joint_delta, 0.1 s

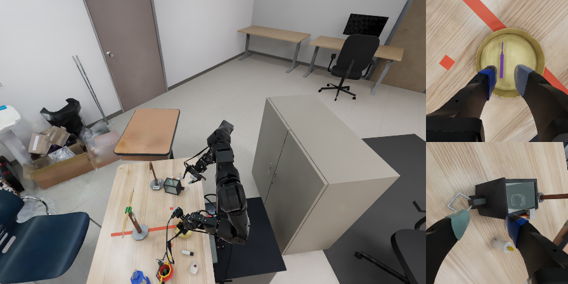R joints -45 60 -14 111 -9 -12 -2, 187 -223 117, 70 19 -69, 70 -40 60, 43. L joints 9 -12 22 102 -4 -19 53, 221 43 76, 35 -35 -86, -71 -71 0, 19. Camera 123 560 1116, -10 -74 -66, -99 13 0

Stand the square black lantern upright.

R516550474428374491594501 L500500500500500500500501
